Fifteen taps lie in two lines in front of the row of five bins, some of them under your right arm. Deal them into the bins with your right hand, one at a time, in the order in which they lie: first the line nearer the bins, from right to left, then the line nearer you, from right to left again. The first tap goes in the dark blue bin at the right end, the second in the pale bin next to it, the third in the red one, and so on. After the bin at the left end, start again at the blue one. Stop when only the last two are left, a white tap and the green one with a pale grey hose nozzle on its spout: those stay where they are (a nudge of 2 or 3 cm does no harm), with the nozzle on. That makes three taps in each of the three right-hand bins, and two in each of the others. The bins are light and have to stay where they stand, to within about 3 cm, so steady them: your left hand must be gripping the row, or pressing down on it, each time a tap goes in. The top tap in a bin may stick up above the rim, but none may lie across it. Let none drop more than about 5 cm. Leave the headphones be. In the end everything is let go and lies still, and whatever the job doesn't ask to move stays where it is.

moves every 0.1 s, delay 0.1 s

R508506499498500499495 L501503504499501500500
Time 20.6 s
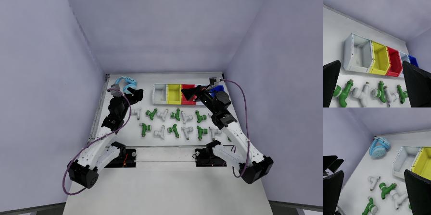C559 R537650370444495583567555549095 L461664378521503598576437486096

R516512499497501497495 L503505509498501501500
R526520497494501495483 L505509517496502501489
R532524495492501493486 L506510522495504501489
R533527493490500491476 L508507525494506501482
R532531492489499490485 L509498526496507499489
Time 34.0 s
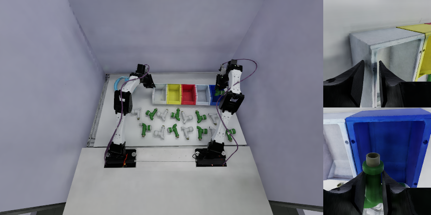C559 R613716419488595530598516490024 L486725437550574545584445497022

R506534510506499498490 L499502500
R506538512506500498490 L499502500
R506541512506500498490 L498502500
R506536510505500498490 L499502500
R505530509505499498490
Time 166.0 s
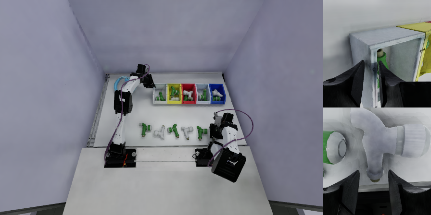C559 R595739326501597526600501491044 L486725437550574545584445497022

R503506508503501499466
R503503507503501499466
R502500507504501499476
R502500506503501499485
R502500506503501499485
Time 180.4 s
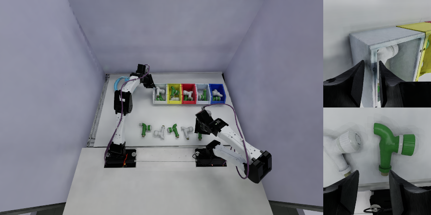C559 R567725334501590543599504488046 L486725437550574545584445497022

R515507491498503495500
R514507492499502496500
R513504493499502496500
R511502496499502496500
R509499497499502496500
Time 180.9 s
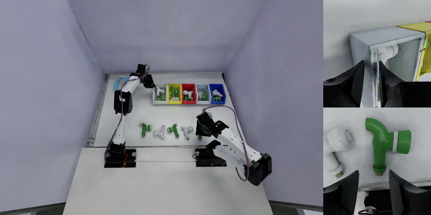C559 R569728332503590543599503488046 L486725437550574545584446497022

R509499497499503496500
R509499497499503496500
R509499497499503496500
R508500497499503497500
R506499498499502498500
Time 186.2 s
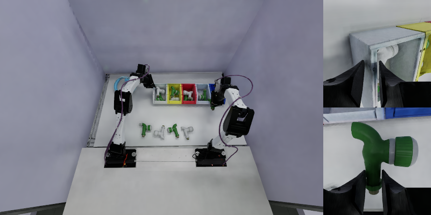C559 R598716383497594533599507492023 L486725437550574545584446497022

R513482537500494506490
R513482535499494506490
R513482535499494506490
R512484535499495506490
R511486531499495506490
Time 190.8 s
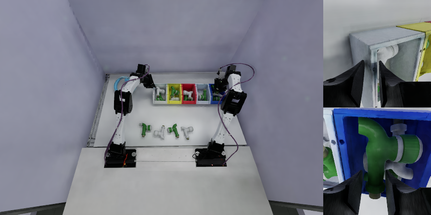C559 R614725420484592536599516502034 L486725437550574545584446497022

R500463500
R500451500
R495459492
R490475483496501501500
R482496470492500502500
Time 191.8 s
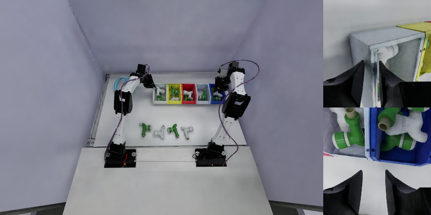C559 R606708407483592534599517503034 L486725437550574545584446497022

R474498473504499496507
R475502472503500496507
R475502473503500495508
R475501473504500495500
R476502473504500495505
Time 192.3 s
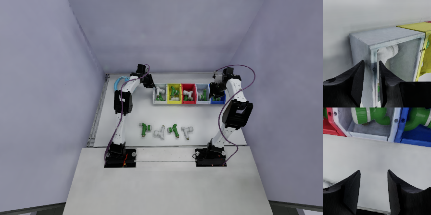C559 R594707392483592535599515508042 L486725437550574545584446497022

R476503473503500495500
R477505473503500495500
R476506472502500495500
R476508471502500495500
R477508471502500495500
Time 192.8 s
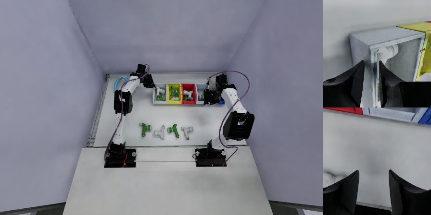C559 R583708379485592537598511514045 L486725437550574545584445497022

R477509471502501496500
R478510471502501496500
R477510471502501496500
R477511471502502495500
R477511471502502495500
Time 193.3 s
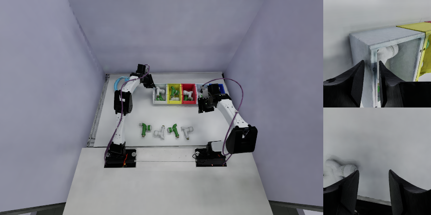C559 R572711364485591538598508520045 L486725437550574545584446497022

R478512471501503495500
R479513471501504495500
R480514472501504495500
R480515471501505495500
R481516472501505496500
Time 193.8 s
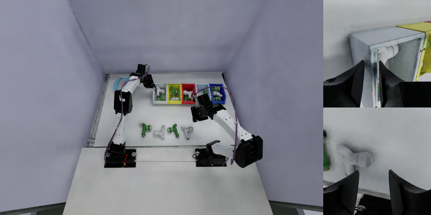C559 R560715350485591539596505526045 L486725437550574545584446497022

R481516472502506496500
R483517474502507496500
R489512484502508496500
R492512490503509496500
R494511493503509496500
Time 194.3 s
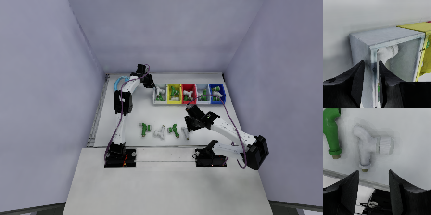C559 R551720337485591538596504529045 L486725437550574545584446497022

R495513492503508496500
R494512492502506496500
R498509498503507496500
R499509501503506496500
R501511503503506496500
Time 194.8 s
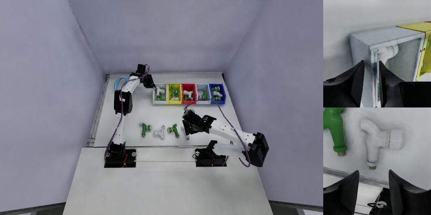C559 R548723333486591538596503527045 L486725437550574545584445497022

R502513502503505496500
R502513502503504496500
R501512502503504496500
R500511503503504496500
R501509504503504496500
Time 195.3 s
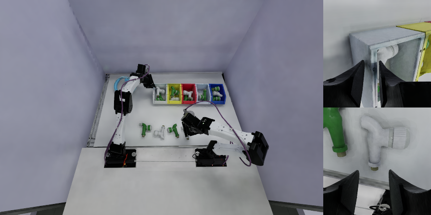C559 R547726331487591539597503525045 L486725437550574545584445497022

R502507505503504496500
R504505506503503495500
R504504506503503495500
R504504505503503495500
R504504505502503495500
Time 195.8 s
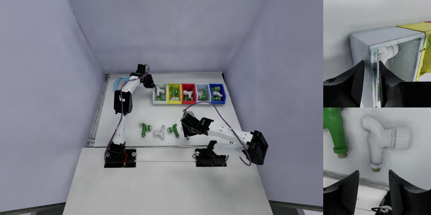C559 R546727331487591539597503524045 L486725437550574545584445497022

R504503505502502496500
R503502504502502497500
R502500503
hold
hold
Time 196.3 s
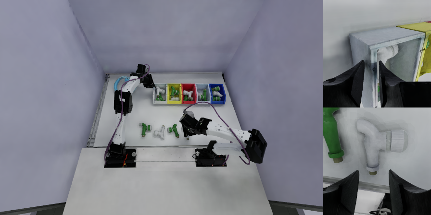C559 R547728332492591541598499522045 L486725437550574545584445497022

hold
hold
R495508500500500502500
R490516501501500503500
R491526501501500503500
R494531501
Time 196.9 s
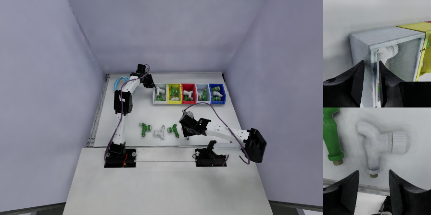C559 R547731332492591542598499522045 L486725437550574545584445497022

R496526502501500502500
R496521502
R496514503501500502500
R498511501
R498506501500500501465
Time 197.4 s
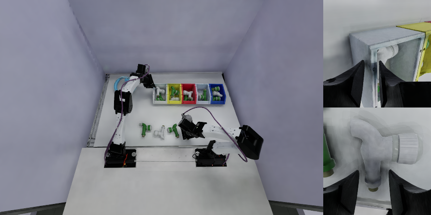C559 R547740332492591541597498522045 L486725437550574545584445497022

R499503501500500501465
R500502500500500500474
R501502499499500500485
R501502499499500500485
R501502499499500500485
R501493500
R501484500
R504476507
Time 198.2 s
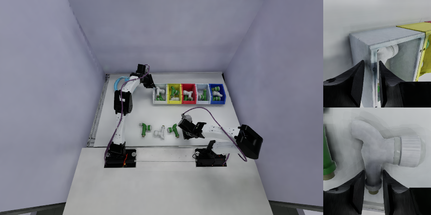C559 R547741332491591542598499522026 L486725437550574545584445497022

R506469515
R507464527500500500490
R508464532499498500490
R511467533498496499490
R512470534497495498490
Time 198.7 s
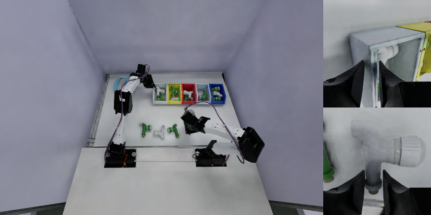C559 R551733340495591542599498516026 L486725437550574545584445497022

R512474534496494498490
R511474535496493498490
R511475537496493499490
R511475538497494499490
R511475538497494500490
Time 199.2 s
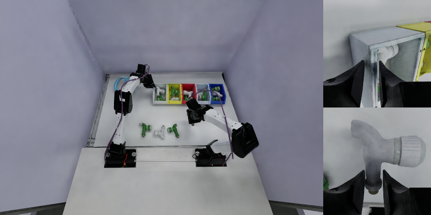C559 R557726354500593538599495514026 L486725437550574545584445497022

R512476538498494500490
R512476538498495500490
R512477539498495499490
R512478540497495499490
R513478540497496499490
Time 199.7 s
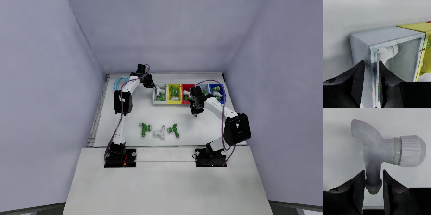C559 R563721370503594535599492514026 L486725437550574545584445497022

R515479539497496500490
R515479538498497500490
R515479538498497500490
R515480538498497499490
R515481538497497499490
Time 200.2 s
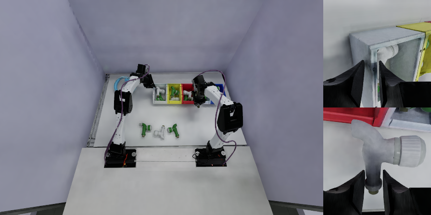C559 R570717386506595531599489513026 L486725437550574545584445497022

R516482538497497499490
R517483537497497499490
R518483536497497499490
R518484535497498499490
R518485533497498500490
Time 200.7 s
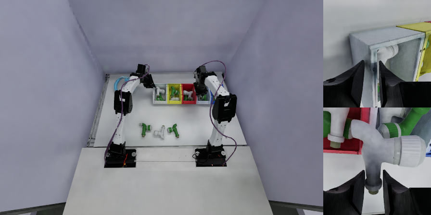C559 R576714404509595529598487512026 L486725437550574545584445497022

R513488521497498500490
R512490515497497500490
R510490511497497500490
R509489514498497500490
R509490513
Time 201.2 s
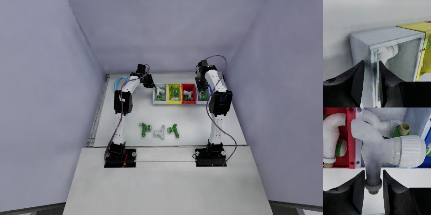C559 R581714415511596527598486512026 L486725437550574545584445497022

R509492508
R508493504
R507492504
R506492505
R506492506
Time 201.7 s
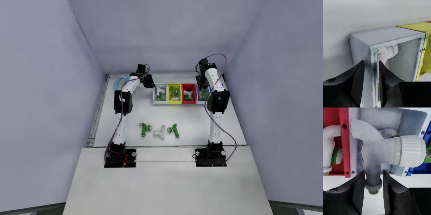C559 R583715419511596525598485513026 L486725437550574545584445497022

R506493506500499501490
R505492504
R504491502
R503490498
R503489497
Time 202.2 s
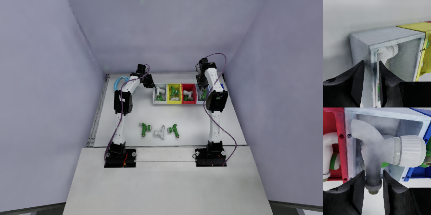C559 R584716421511596524598485513026 L486725437550574545584445497022

R503488499
R503488499
R503489500
R501493500
R499497499
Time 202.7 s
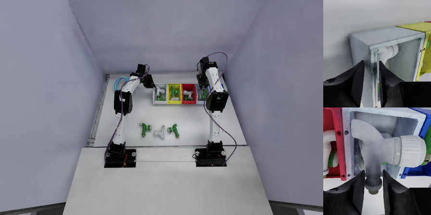C559 R585714421512596525598485513026 L486725437550574545584445497022

R497498499
R497499500
R498499500
hold
hold
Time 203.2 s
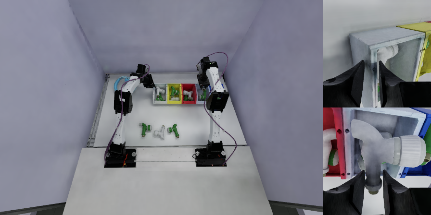C559 R585714421510596525598486514026 L486725437550574545584445497022

hold
R496504501501506503490
R493509501501513506490
R493517502501516507490
R495522504502516507490
R498523504503512505490
R500519505504508503490
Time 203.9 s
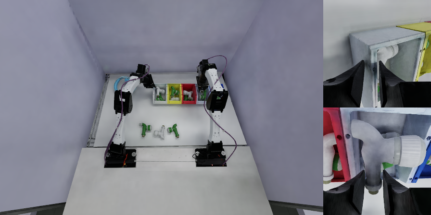C559 R583721420508598520599491505026 L486725437550574545584445497022

R501509504505506502490
R502506499502505502490
R502503497501505501514
R503501495499504501509
R503499494499504501508
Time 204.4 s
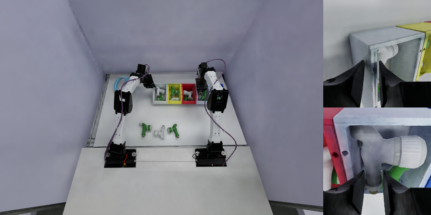C559 R583727421508597523600491501031 L486725437550574545584445497022

R500497496500503502500
R498497495500503502500
R499496496500503501500
R499485498
R500474500
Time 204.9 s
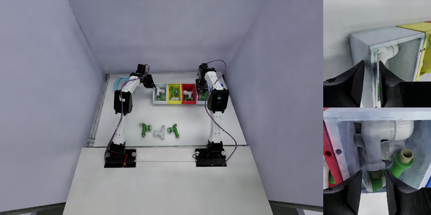C559 R584728420508597521600492499036 L486725437550574545584445497022

R499467499
R498465498
R493476486
R488486476497499500500
R481491466498498501500
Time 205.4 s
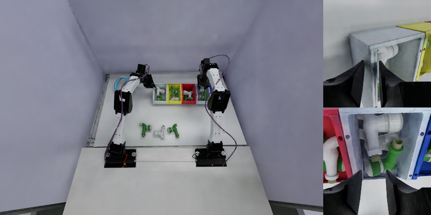C559 R583716420508597525600493497036 L486725437550574545584445497022

R475490464501497501500
R470490468506496502500
R469492474509495502500
R470498476510495502500
R471501477509496502500
